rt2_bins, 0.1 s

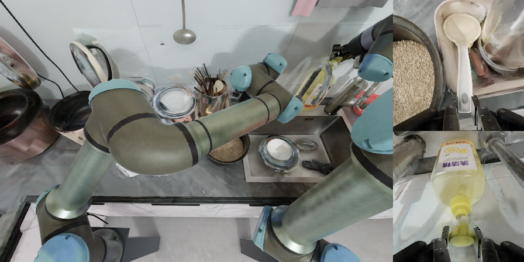R 722 -567 470, 57 -10 -82, 16 99 0, 36. L 538 -158 271, -8 27 -96, 98 -17 -13, 20. Camera 68 -4 943, 51 3 -86, 3 -100 -2

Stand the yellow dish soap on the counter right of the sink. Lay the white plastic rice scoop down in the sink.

0 126 128 134 128 129 128 255 128 128 134 128 128 129 255
